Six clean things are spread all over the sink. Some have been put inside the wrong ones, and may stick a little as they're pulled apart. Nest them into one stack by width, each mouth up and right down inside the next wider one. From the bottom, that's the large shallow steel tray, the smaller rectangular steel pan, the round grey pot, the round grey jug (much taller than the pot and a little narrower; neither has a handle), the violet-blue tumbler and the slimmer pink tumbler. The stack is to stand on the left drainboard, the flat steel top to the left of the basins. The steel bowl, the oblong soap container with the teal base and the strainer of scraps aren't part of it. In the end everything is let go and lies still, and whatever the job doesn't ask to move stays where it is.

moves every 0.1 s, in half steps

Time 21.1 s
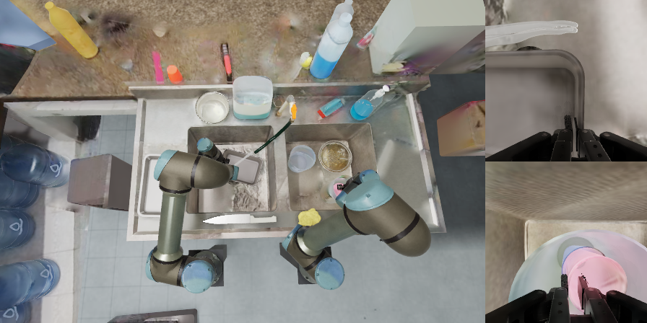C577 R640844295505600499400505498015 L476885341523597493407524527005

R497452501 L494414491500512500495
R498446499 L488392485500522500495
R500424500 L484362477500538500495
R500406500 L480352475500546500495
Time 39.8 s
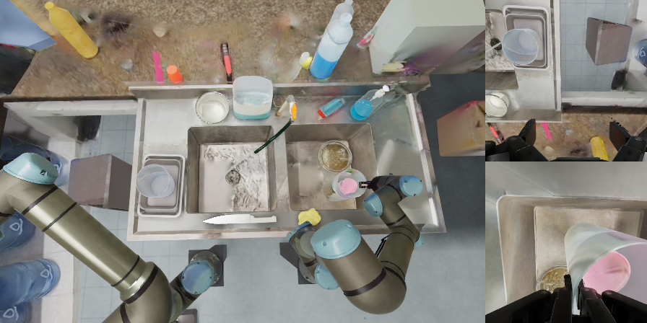C577 R645801296493598517400494496007 L358680295499591542400500498087

R421360503500496500493
R412366502
R400378503501496498493
R392382503501496498493
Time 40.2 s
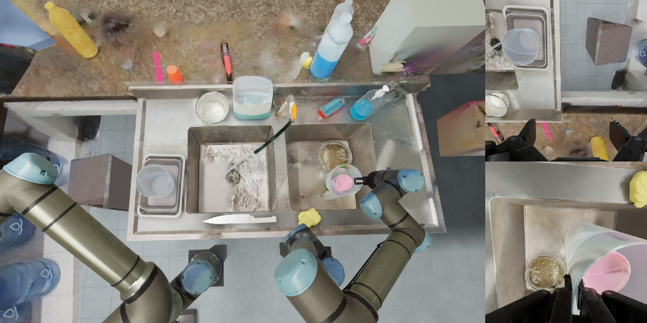C577 R628777297493598517400494494007 L358680295499591542400500498087

R382392504500494500493
R378396503
R372406505500494500493
R368410504
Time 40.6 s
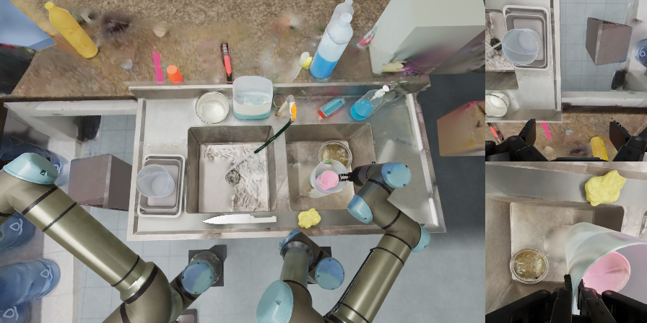C577 R605758297492598516401494491007 L358680295499591542400500498087

R364416504500494500493
R361420504
R359424503500494500493
R356428504
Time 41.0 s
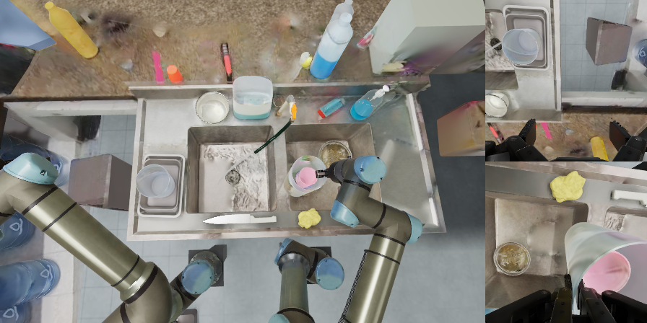C577 R579744298492598516401494488007 L358680295499591542400500498087

R356432504501494498493
R354438504500494500493
R352442503500494500493
R352444503500494500493
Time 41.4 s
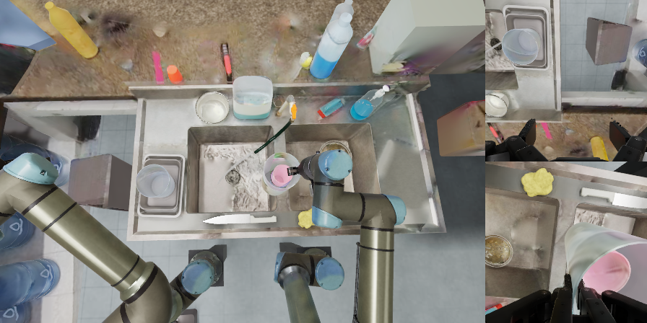C577 R552732299491598516401494484007 L358680295499591542400500498087

R349448504
R349450504500494500493
R346454504
R347456503500494500493
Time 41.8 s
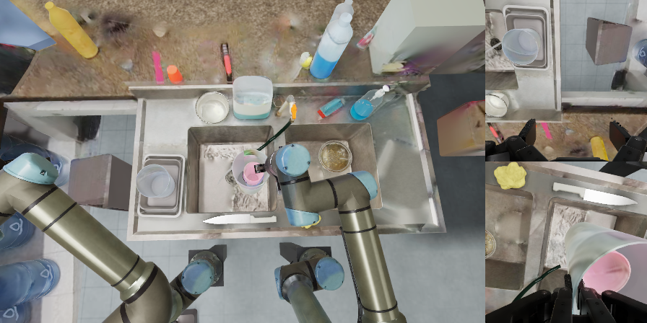C577 R524723300491598516402494481007 L358680295499591542400500498087

R345460503
R345462503500494500493
R344466505
R343470502500494500493
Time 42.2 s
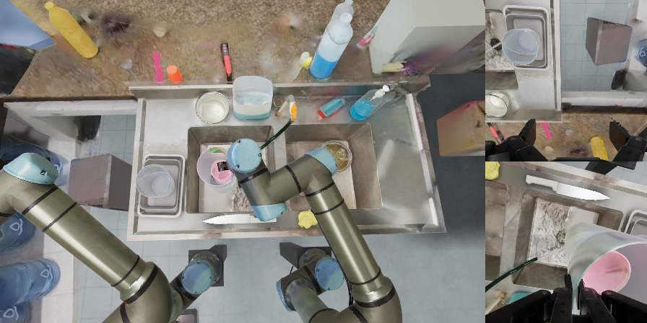C577 R495716300490598516403494478007 L358680295499591542400500498087

R343476502
R343480502500494500493
R342484504
R340488503498496499493
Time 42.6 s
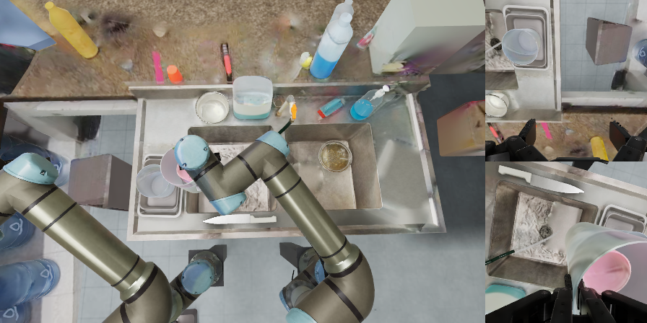C577 R466712301490598515403494475007 L358680295499591542400500498087

R340496503
R339502501500496500493
R349510501
R356516501
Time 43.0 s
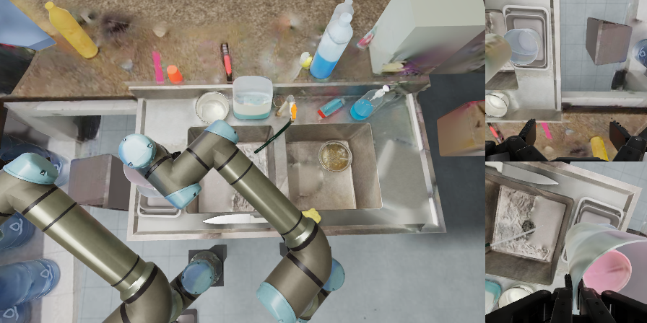C577 R438712301489598515404494473006 L358680295499591542400500498087

R385524501498498499494
R406530501
R445528500
R465526499
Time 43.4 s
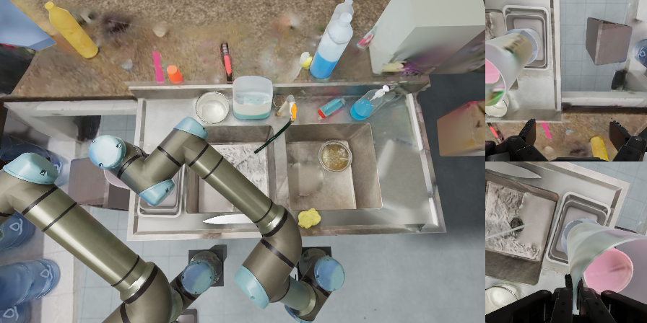C577 R422717301490598514404494473006 L358680295499591542400500498087

R488514500
R493508500
hold
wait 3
R498520503499500497495
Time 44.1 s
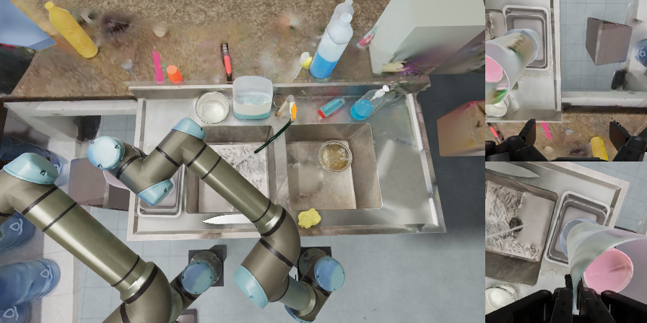C577 R421719302490598514404494473006 L358680295499591542400500498087

R497538508499500494495
R498568506
R499584502
R501584498
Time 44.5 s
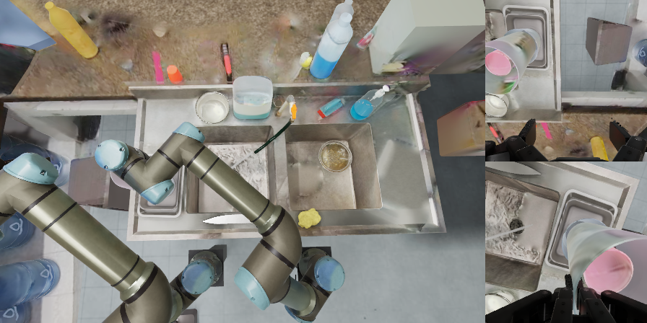C577 R421732302493599513404496473006 L358680295499591542400500498087

R501568498
R501548498
R501534498
R500520500
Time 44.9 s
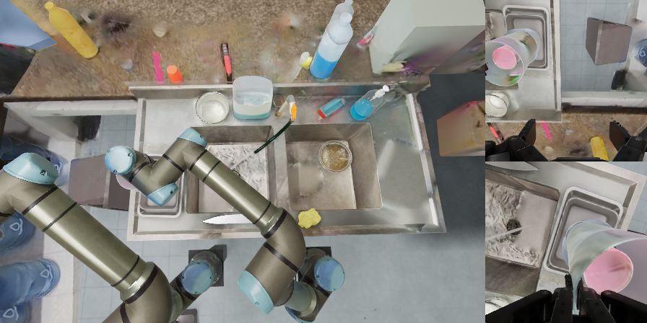C577 R421742302492599514404496473006 L358680295499591542400500498087

R500520500
R501518498
R501518498
R501508498
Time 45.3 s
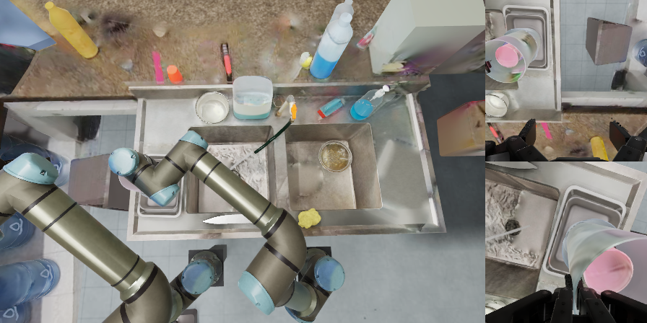C577 R421746302492599514404496473006 L358680295499591542400500498087

hold
R500494500502500501518
R500494500502500501518
R500496500502500501518
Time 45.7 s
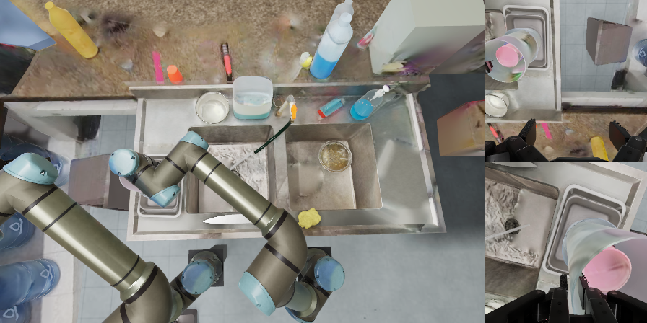C577 R421746302492599514404496473020 L358680295499591542400500498087

R501500498500500500506
hold
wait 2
R502480501
R502462501
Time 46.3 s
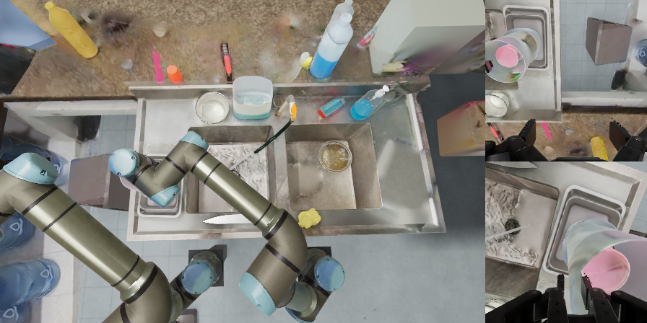C577 R421744302492599514404496473023 L358680295499591542400500498087

R503434502
R503426502
R516412505498500499515
R526410508498500499515
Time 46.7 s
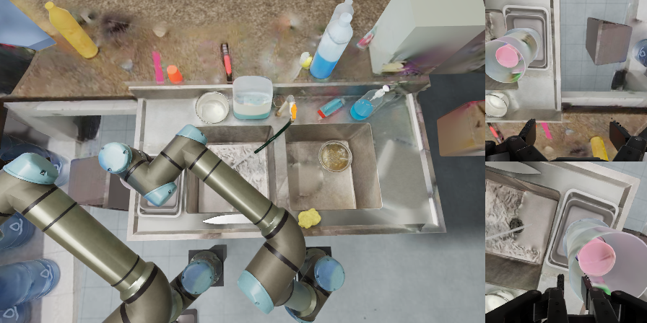C577 R423729302492599514404496472029 L358680295499591542400500498087

R568418513500500500540
R602432517500500500538
R628452520500500500540
R625466518500500500536
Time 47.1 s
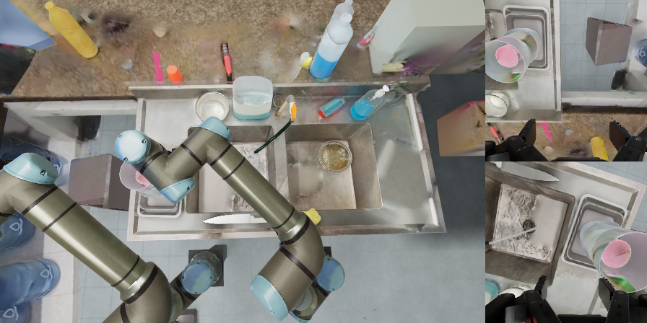C577 R441717305492599514404496472071 L358680295499591542400500498087

R605488514500500500523
R588492512500500500510
R556498510
R541498508
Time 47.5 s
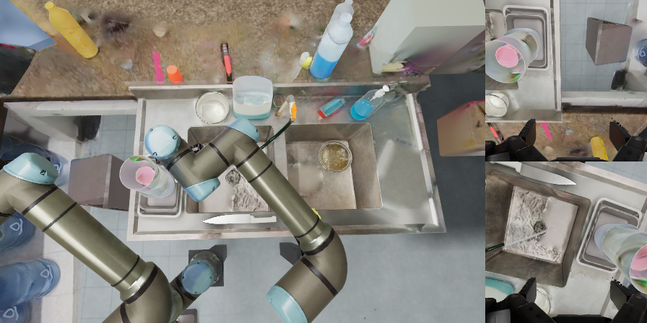C577 R455715307492599514404496472087 L358680295499591542400500498087

R518500505
R509500504
hold
hold
